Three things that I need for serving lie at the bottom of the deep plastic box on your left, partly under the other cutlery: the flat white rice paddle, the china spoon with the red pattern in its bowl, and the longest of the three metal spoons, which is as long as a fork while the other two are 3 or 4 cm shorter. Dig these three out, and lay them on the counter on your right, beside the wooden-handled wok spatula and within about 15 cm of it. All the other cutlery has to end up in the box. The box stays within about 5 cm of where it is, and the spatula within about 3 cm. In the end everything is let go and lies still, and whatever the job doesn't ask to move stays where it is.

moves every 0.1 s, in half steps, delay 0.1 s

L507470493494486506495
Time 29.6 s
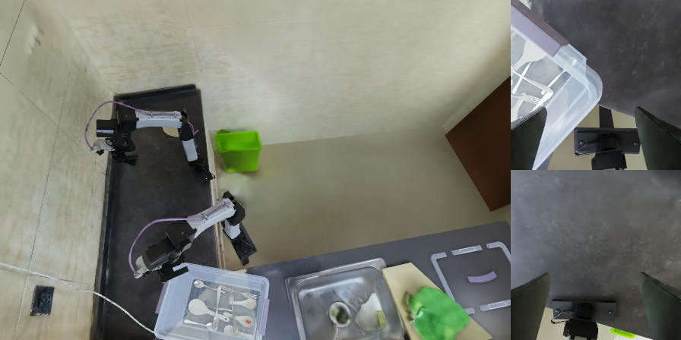C562 R352768406460588474447501585087 L422765288459588474447500585087

L516442486485474512495
L522414480480464521493
L526404476478458524495
L531402477477456526493
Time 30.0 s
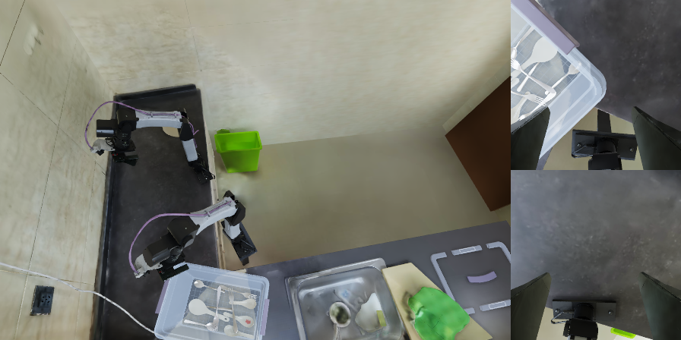C562 R352768406460588474447501585087 L423757287457583465440502580080

L532402475478454528495
L535406474479454530493
L534408472481454531495
L534416472484456533492
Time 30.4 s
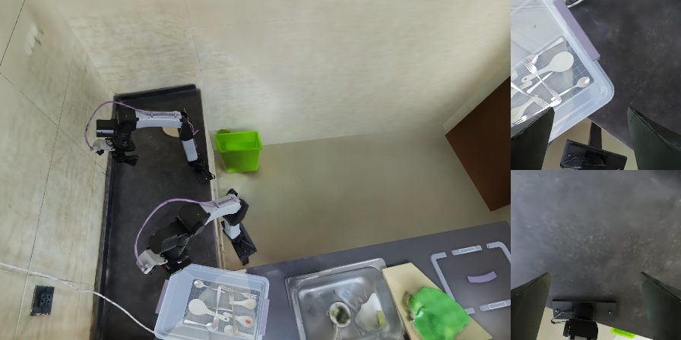C562 R352768406460588474447501585087 L427742284453571447425500566071

L532422471486456534494
L535434470492456535491
L535442470497456536494
L535464470507458535491
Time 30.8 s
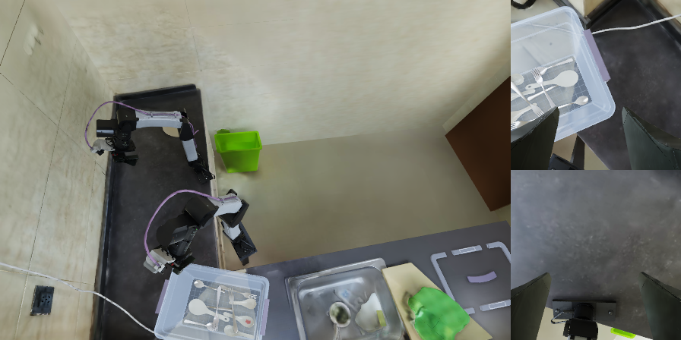C562 R352768406460588474447501585087 L432729279455558432414491549061

L533480469512458533494
L528506470521460530492
L522522476527464529495
L515542479534468526494
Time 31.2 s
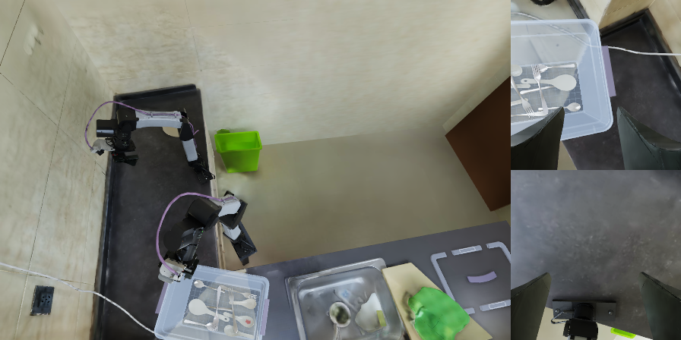C562 R352768406460588474447501585087 L439728272465557426406474524049

L513556480538470522500
L511562483538470519494
L510566485537470516500
L510574485538468514495
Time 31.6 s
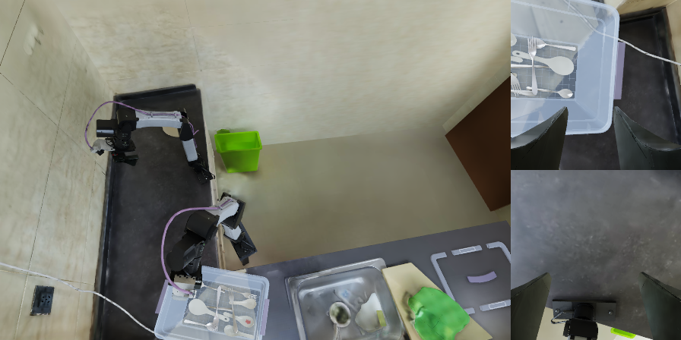C562 R352768406460588474447501585087 L442738268473569433406467504044

L511572483536466513500
L510570480533462511500
L510572476530462509500
L507550481519470507500
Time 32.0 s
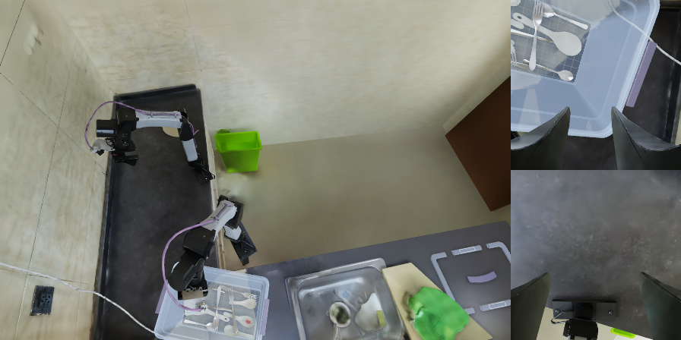C562 R352768406460588474447501585087 L444752265481582445408466481040

L508554479519468507495
L512562477518464504495
L514552481517470503500
L515556479516466501500
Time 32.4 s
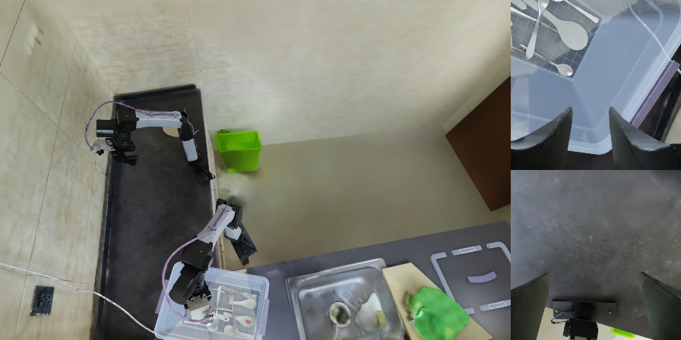C562 R352768406460588474447501585087 L445762262487588454413468463036

L517562473514462500500
L516558477513466498500
L520564475513464498500
L520570472511460497500
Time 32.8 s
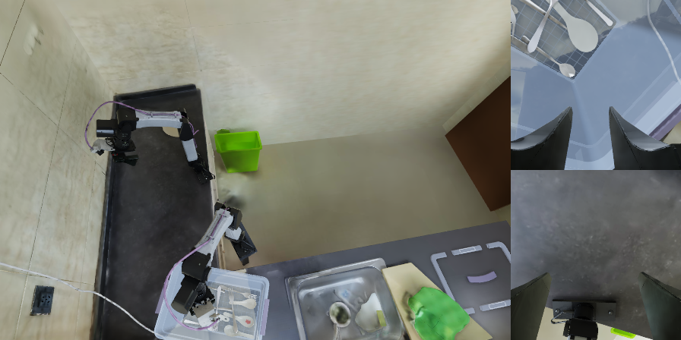C562 R352768406460588474447501585087 L446772259493592460419472448036

L520564475511462497500
L520568475512460496500
L522572472510458495500
L520568475508462495500
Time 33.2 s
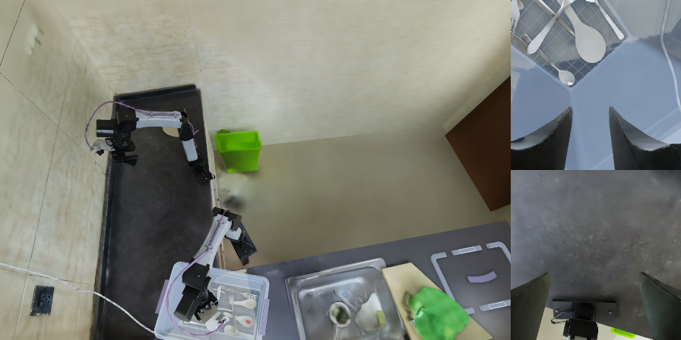C562 R352768406460588474447501585087 L448783256500594466429477434036

L523572474506460494495
L524574473506458494495
L525570475507460493500
L525574475507458493500
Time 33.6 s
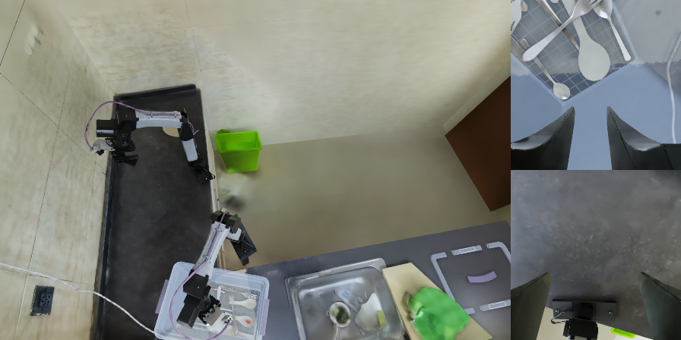C562 R352768406460588474447501585087 L450795253507596472441481422031

L524578473504456490500
L523570474504458490500
L524572477504460490500
L523568479501464491500
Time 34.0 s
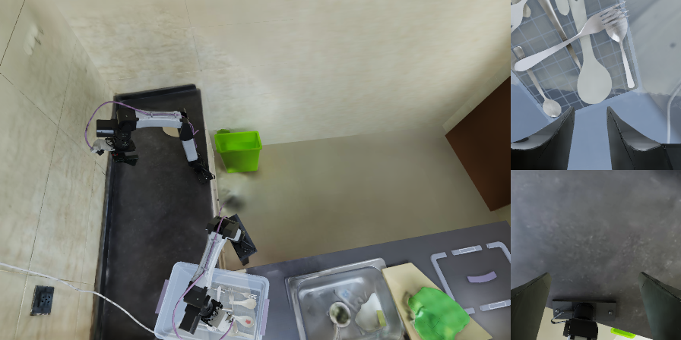C562 R352768406460588474447501585087 L451807249515596477455486412031

L523562482501468491500
L522550488501474491500
L518540490500482493500
L516536493499486494500
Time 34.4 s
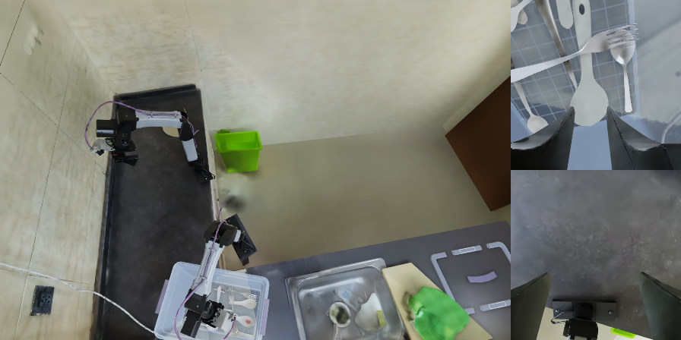C562 R352768406460588474447501585087 L453817247520596481466488407031

L515532495499490494500
L515530498500492496500
L515526498500494496500
L514526497500494496500
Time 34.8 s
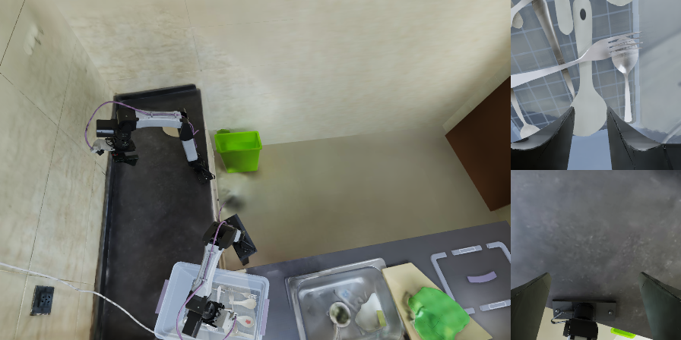C562 R352768406460588474447501585087 L453821247521596481469488406031

L513526498500494496500
L513526498500494496500
L513520498500494496500
L513514498500496496500
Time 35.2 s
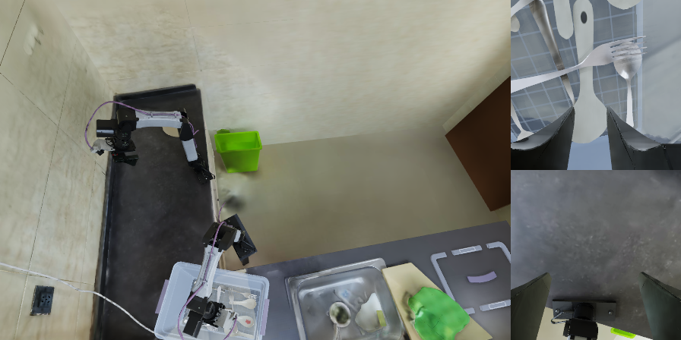C562 R352768406460588474447501585087 L453824247521596481470488405031

L513510498500496496500
L513508498500496496500
L513508498500496496500
L513508498500496496500
L511506497
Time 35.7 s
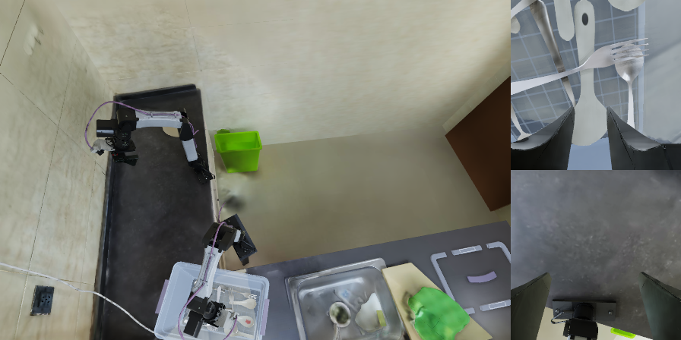C562 R352768406460588474447501585087 L454824247521596481470488405031

L507504500
hold
hold
hold
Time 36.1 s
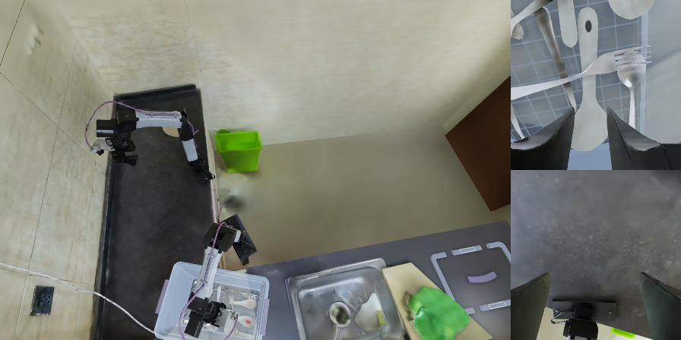C562 R352768406460588474447501585087 L455825247523596482471489405031

hold
L499498494493500503500
L498498492486500503500
L500500493486500503500
L499496494483500504500
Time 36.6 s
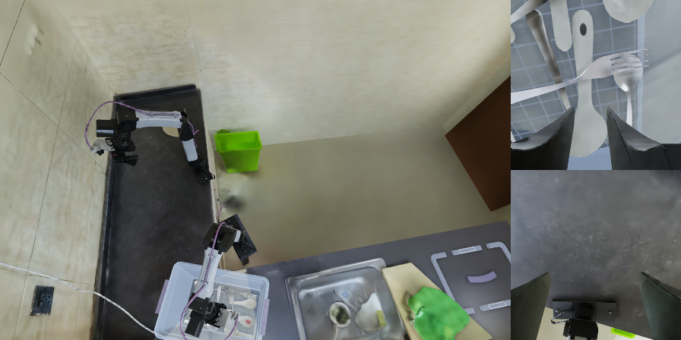C562 R352768406460588474447501585087 L455828245523595479471486405031

L497490493485500505500
L499490497489500503500
L499492497489502503500
L499490497492502502500
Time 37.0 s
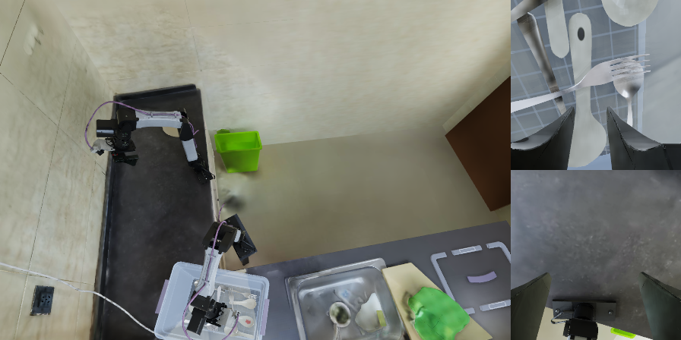C562 R352768406460588474447501585087 L455831245522594474472481406031

L498484499493502503500
L498478496492502502500
L498478496493502503500
L498476496494502501500
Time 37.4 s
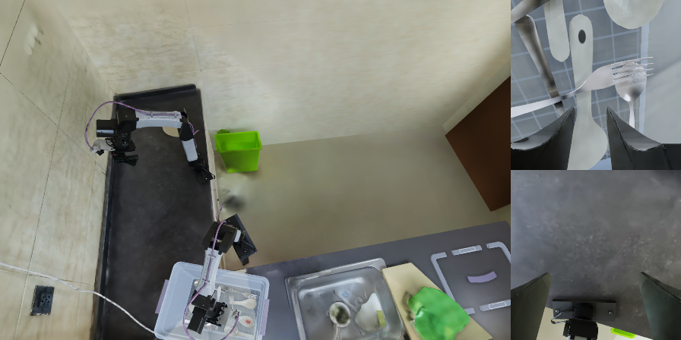C562 R352768406460588474447501585087 L455832245522594474472480406031

L498476496494502501500
L498478496494502501500
L498484496
L498492499
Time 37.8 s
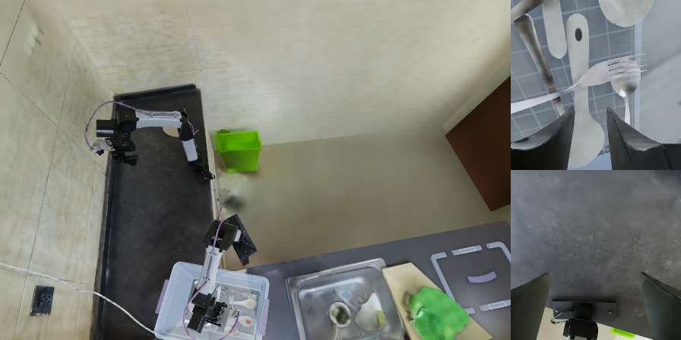C562 R352768406460588474447501585087 L455830245521594471472478407031

hold
hold
L499512502504502500500
L498524503508502498500
L499536509511500497500
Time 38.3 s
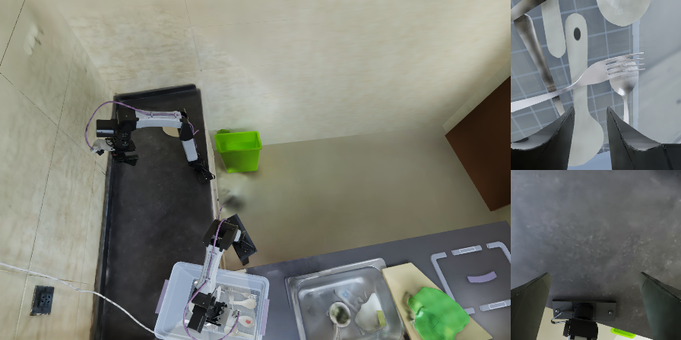C562 R352768406460588474447501585087 L455829244521593471472477407031

L501548510515500498500
L500550512517500496500
L502548513517500496500
L499536509511500497500
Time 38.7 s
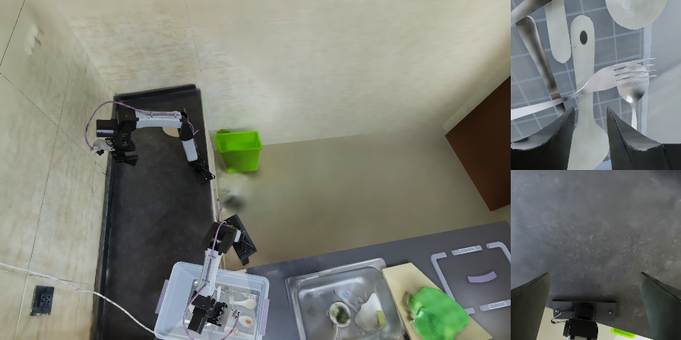C562 R352768406460588474447501585087 L455833245522594475471482406031

L499528506508500498500
L500522504507500500500
L500520504507500500500
L498518503
L498518503
L498518503504500500468
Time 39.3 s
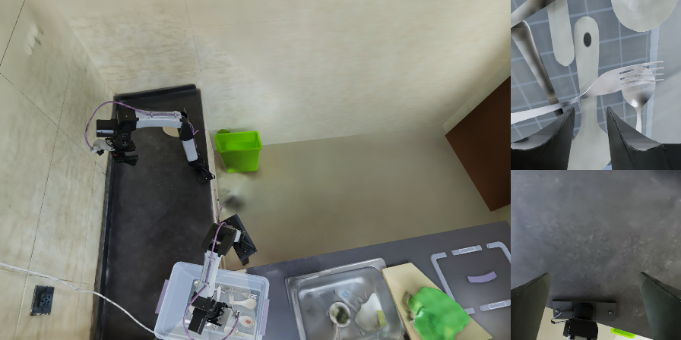C562 R352768406460588474447501585087 L455834246522595476471483406031

L497516501504500500468
L498518503506500499486
L499520506507500500489
L500522507507500500489
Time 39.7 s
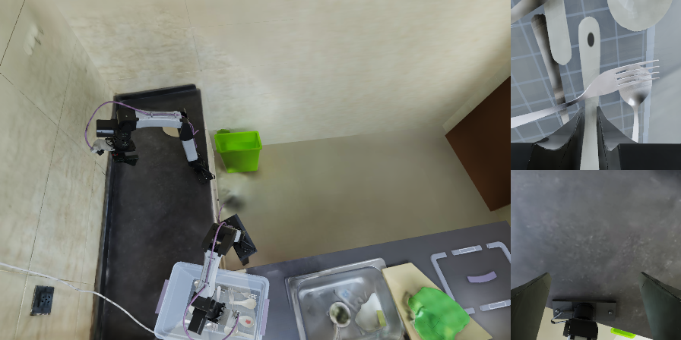C562 R352768406460588474447501585087 L455834245522594476471483406011

L499522509507500500490
L494506510509500512490
L489488510509502527490
L483476508510502541490
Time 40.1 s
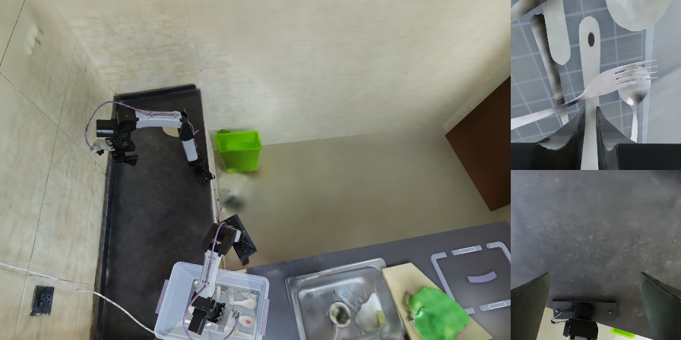C562 R352768406460588474447501585087 L455833245520595476472482406009

L479468511510504549491
L472462511509504550493
L462456507507506554494
L457450501503506556495
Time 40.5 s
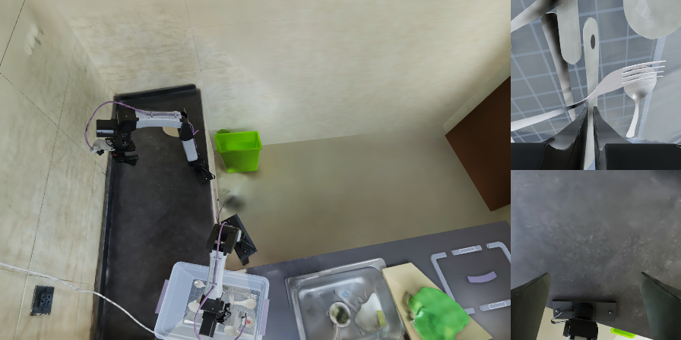C562 R352768406460588474447501585087 L456832247502599484477485404005

L455444500501506559500
L453442499499506558496
L453440499499504558496
L457438497499504558496
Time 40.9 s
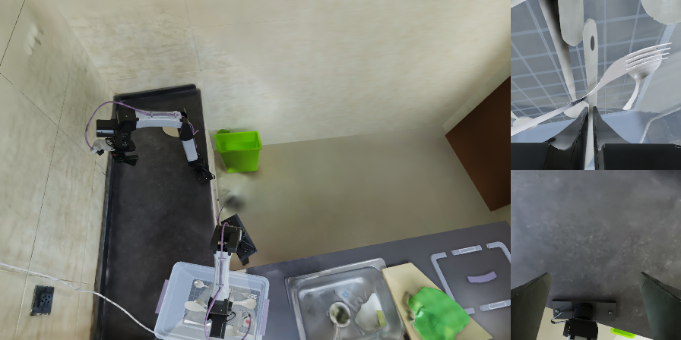C562 R352768406460588474447501585087 L452828248476596490481485403004

L464436494498504560496
L473440490498504560496
L478444491499504558496
L483452489501504559496
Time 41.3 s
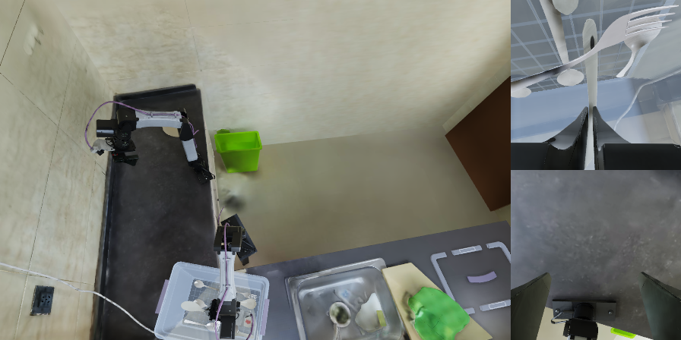C562 R352768406460588474447501585087 L451822248455589491486483403004

L486454492502506560496
L486462492500504545496
L485468490495504530496
L482472491493504519496
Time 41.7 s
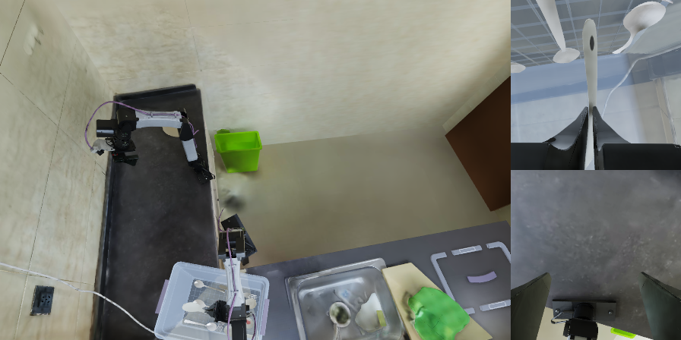C562 R352768406460588474447501585087 L451819248437577494489484402004

L486478492495502516496
L488482493497502512496
L490484494497500512496
L492488495497500508496
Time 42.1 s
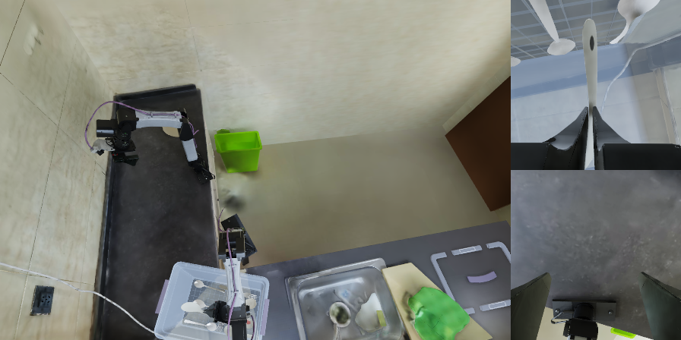C562 R352768406460588474447501585087 L450817248434575494489482402004

L495494497
hold
hold
hold
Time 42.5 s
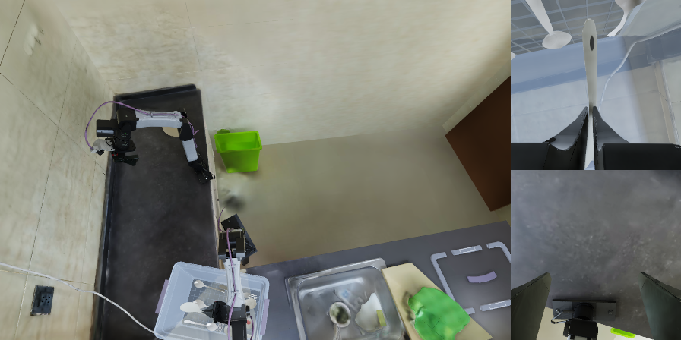C562 R352768406460588474447501585087 L449816247432573493489481402004

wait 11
L504460505498500499496
L505418510496500495496
L512386519483500489496
L518368528471500482496
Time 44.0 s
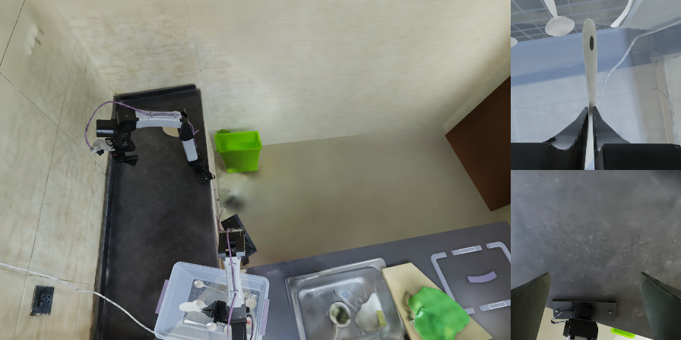C562 R352768406460588474447501585087 L449811249432573496489484402004

L523362538464500478496
L527370540465500476496
L524380545466502474496
L520384548468504473496
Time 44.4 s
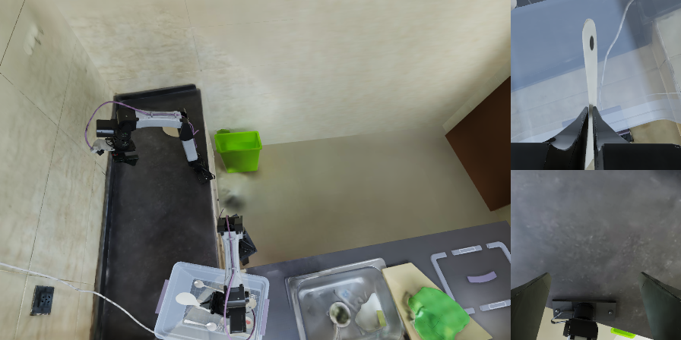C562 R352768406460588474447501585087 L451788254438577485487472405004

L506390555464510471496
L493394561461516469496
L474410569459524467496
L464424569461528469496
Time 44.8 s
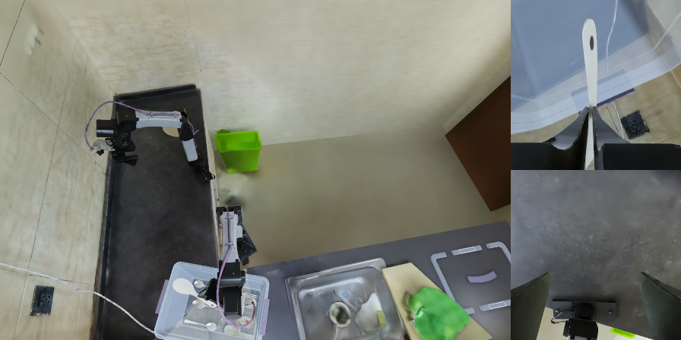C562 R352768406460588474447501585087 L450767264448581474476457413004

L458446568465530469496
L455460564469530471496
L471478546477520476496
L473482544477520476496
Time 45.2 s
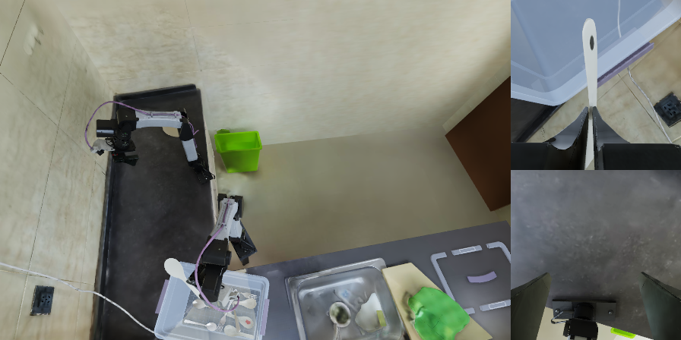C562 R352768406460588474447501585087 L442760272452582470458448426004

L465484549475524475496
L473486540479518480496
L474486542479518480496
L466490547476522478496
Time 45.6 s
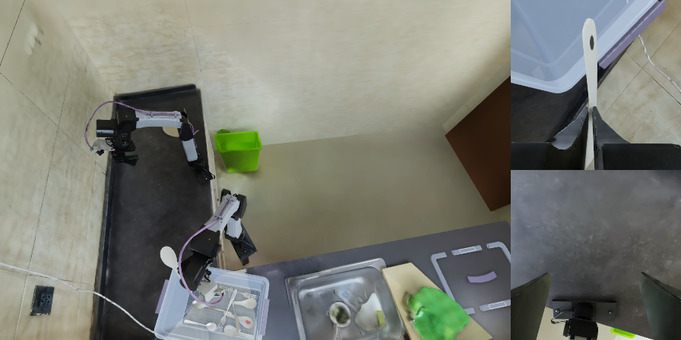C562 R352768406460588474447501585087 L434758279455584469442446439004

L477492537480516483496
L477498537481518481497
L470498540478522479497
L457506554476532478497
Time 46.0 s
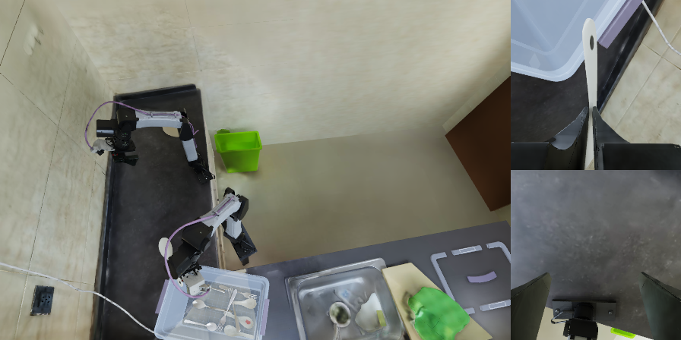C562 R352768406460588474447501585087 L426757287457585469429447453004

L458518549478532475497
L477518526484518481497
L477526521484518481497
L470532529484524481497
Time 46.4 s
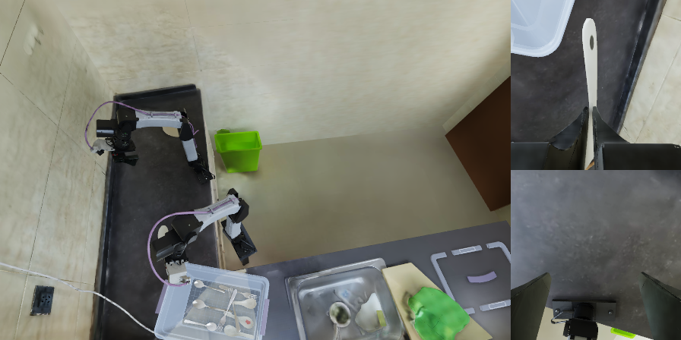C562 R352768406460588474447501585087 L417759296459587471417452472004

L475528525486520484497
L475544525490522482497
L473554528488528481497
L476552527489526484497
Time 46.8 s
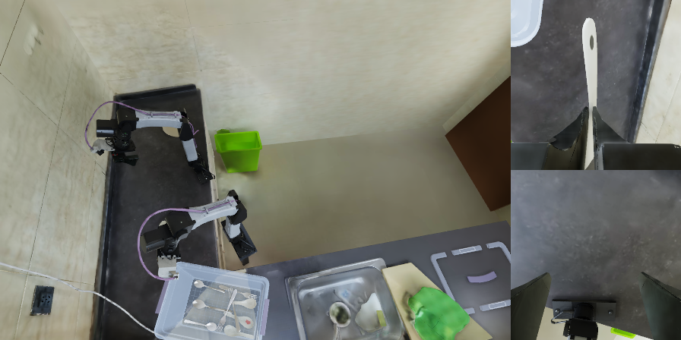C562 R352768406460588474447501585087 L411762302460588473412455486004

L478560528492528483497
L478566531492528486497
L477568537494530487497
L481574538497528489497
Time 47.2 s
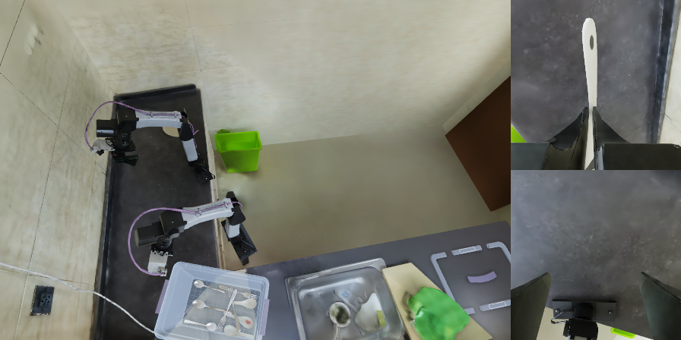C562 R352768406460588474447501585087 L405771308461589478408460501004

L484578537500528493497
L487580539501528494497
L491578544504526498497
L493574545506526501497
